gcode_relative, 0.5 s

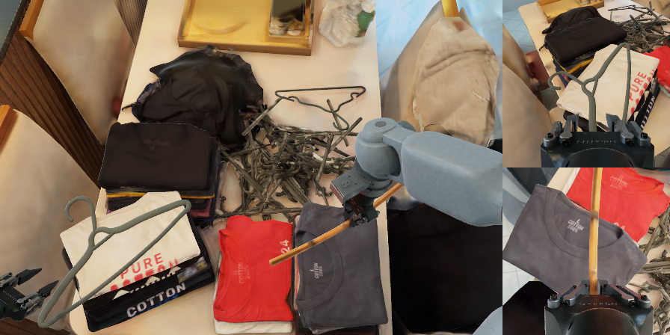R 407 -314 213, -8 6 -100, 96 27 -6, 13. L 449 338 246, 51 -48 -71, -73 -68 -6, 45. Camera 98 -4 1227, 44 -12 -89, -26 -97 0

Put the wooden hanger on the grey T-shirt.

T1 G91 G1 X-52.7 Y6.2 Z-50.1 A0.5 B7.3 C5.3 S0.0
T2 G91 G1 X0.0 Y0.0 Z0.0 A0.0 B0.0 C0.0 S45.5
